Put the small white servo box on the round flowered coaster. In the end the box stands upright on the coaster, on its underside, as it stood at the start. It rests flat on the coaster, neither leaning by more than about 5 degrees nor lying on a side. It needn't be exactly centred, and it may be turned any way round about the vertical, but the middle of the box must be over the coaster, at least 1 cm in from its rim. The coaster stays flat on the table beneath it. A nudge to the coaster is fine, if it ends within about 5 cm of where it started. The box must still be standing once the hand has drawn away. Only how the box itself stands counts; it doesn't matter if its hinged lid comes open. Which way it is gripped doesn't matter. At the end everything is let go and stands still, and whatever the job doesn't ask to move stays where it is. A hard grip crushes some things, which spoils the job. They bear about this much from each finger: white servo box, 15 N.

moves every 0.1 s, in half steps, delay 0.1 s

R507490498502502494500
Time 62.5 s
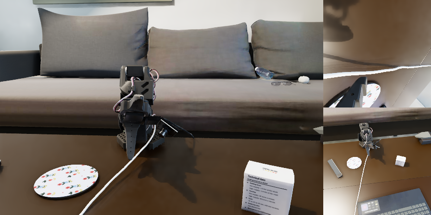C514 R489544340499582443521444420114

R514480495506506489500
R533466490513510477490
R548458486519514469490
R567458481525518467483
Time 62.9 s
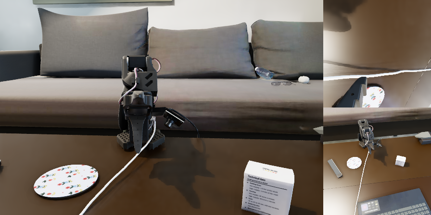C514 R494540340505587451508451413108

R581462479530524467489
R589470475534526475483
R592478475535530484488
R595488474533532493482
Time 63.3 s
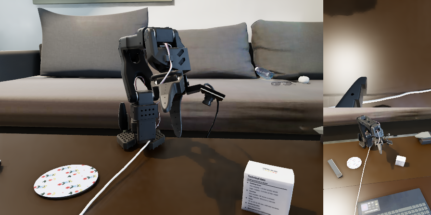C514 R510533335515594470480473406089

R599490472530532497488
R591500476520530497485
R583506477511528496490
R562512484507516498493
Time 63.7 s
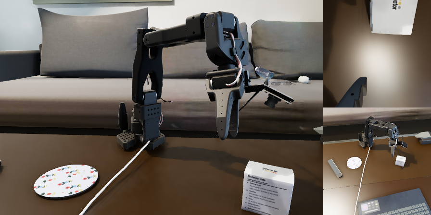C514 R529532329512598486456492411069

R548514489
R532514494
R517512498
R507504500
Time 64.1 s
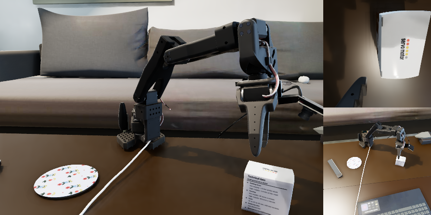C514 R537535327512598487452494413065

R506502502
R506502502
R506502502
R505502504
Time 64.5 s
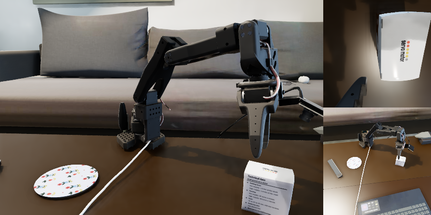C514 R537535327511599487452494413065

R505502504
R504500501
hold
hold
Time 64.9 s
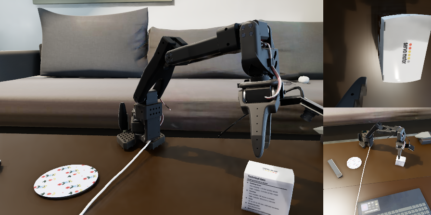C514 R537535327512598487452494413065

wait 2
R504502495498500499500
R507504490
R507516490
R508526493
R503534492502500501495
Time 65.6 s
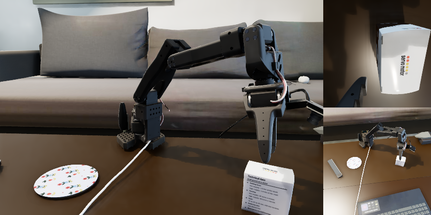C514 R539537325514598485452494413065

R498536489504500505495
R494530488502500504491
R494520485499500502491
R492508484498500499491
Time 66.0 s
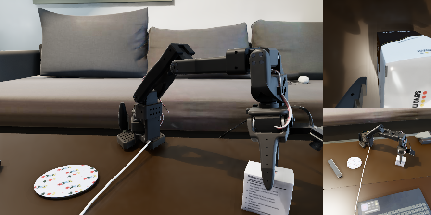C514 R540544324511599488452494413057

R489508484499500502491
R493504490500500500491
R495502494500500500491
R495498494500502500491
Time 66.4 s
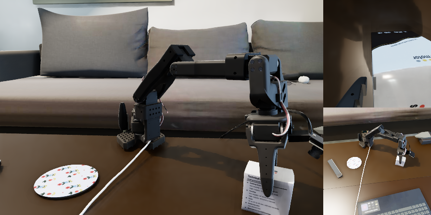C514 R539546323510599488452495412045

R495498494500502500491
R496500495500500500491
R495500496500500500491
R497500498500500500495
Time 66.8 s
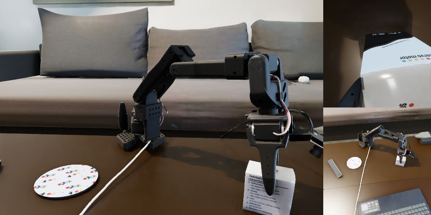C514 R539546322511599487452494413038

R498500499500500500495
R500500500500500500495
R500498500500500500506
hold
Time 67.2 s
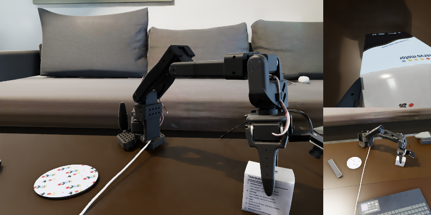C514 R539546322511599487451494413037

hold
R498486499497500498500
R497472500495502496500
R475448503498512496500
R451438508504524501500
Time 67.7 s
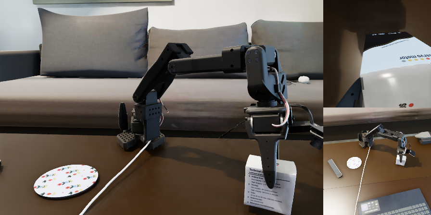C514 R538541322513598485451493413037

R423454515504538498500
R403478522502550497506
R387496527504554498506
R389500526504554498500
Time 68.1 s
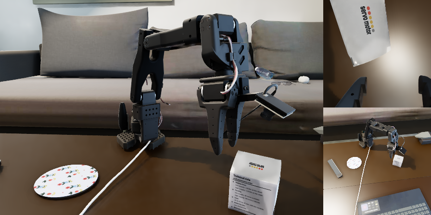C514 R520533325509598484429496430032

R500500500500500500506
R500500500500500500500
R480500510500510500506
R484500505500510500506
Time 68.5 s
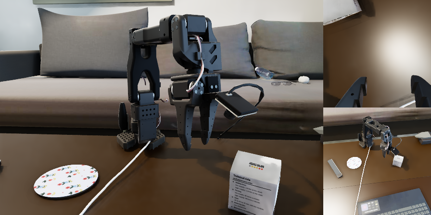C514 R512533327508598484420496440028

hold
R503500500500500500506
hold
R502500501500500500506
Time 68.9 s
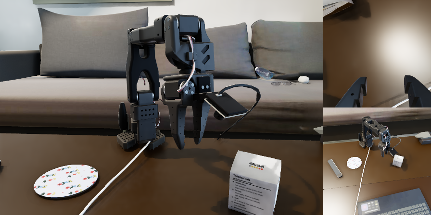C514 R511533327507598484419497442023

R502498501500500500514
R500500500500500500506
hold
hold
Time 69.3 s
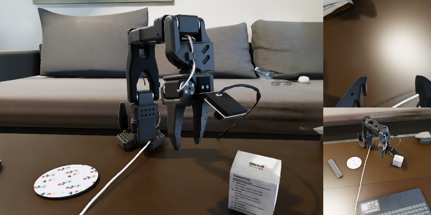C514 R511533327507598484419497442030

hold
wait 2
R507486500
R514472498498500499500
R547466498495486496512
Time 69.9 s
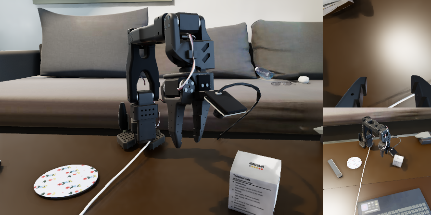C514 R511532327507599484418497443028

R576468500495472496512
R587484498494464498526
R587500498494462498520
R569514502497470500519
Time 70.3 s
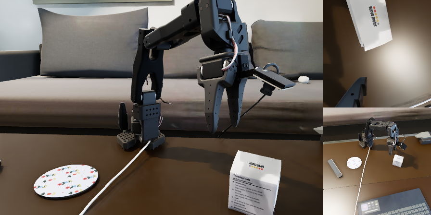C514 R526527326513598482430496428050

R549520502497480500510
R527520501500488500505
R514516501500494500500
R506508499
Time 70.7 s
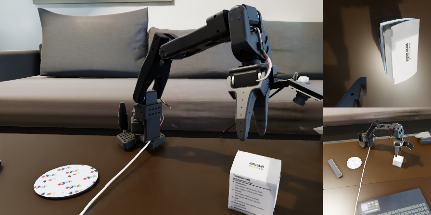C514 R535530326516597483438496422064

R503504502
R502504504
R502504504
hold
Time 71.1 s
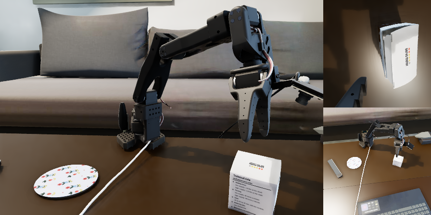C514 R535530326516597482438496422064

hold
hold
hold
hold
hold
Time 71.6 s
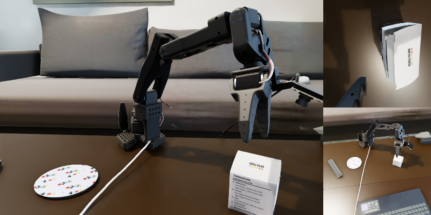C514 R536531326516597483439496421064

hold
R496508495504496505500
R493516490507490510500
R491530488508490513500
R493536490509490512500
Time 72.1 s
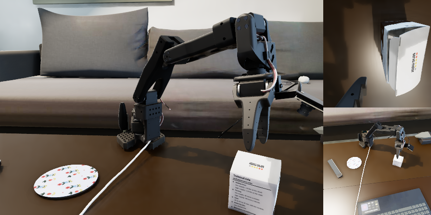C514 R536534326511599487445495417064

R493544490510496510495
R494546488507502508495
R491538486504502505489
R488530483505502504489
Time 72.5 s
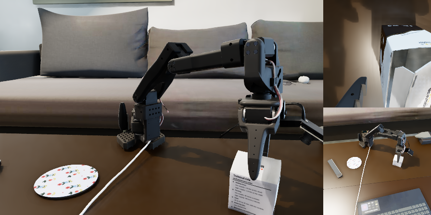C514 R536542325506599492449496414059

R487520485503504502489
R488514486502504501491
R493504490498502499489
R495502494500502500489
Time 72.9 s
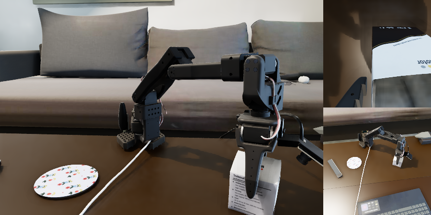C514 R534546323504600494449497414045

R494500495500504500489
R494500495500504500489
R494500495500504500489
R494498495500504500495
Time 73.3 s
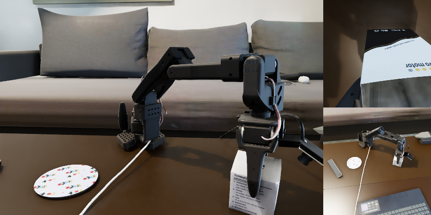C514 R534546323504600494449497414037

R497500498500502500495
R498500499500502500495
R498500499500502500505
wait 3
R497486500497500498500
R497472500494502495500
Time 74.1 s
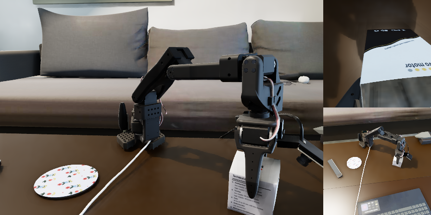C514 R533546322504600494448497414037

R479450504495512496500
R458440509500520500500
R428454516503534500500
R409476521504544501500
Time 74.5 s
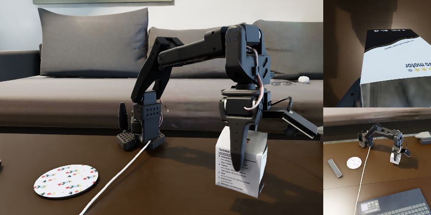C514 R527536323505600492440496420037

R398492525504548501500
R399498527501548498500
R399500527500548500500
R399500527500550500500
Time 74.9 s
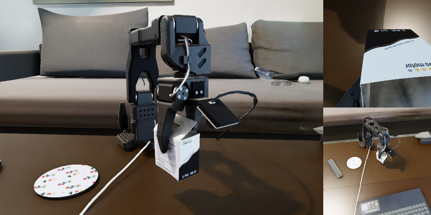C514 R505534329502600493416498446037

R401500528498550499500
R401500528497548500500
R401500528499546502500
R401500528499546502500
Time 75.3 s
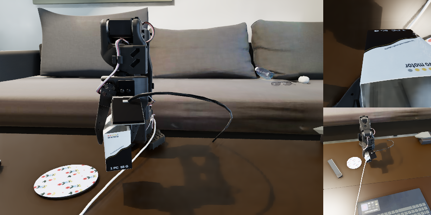C514 R483534335499600493402498482037

R413508525499540502500
R426514521499536502500
R449524514500524500500
R468532509501514498500
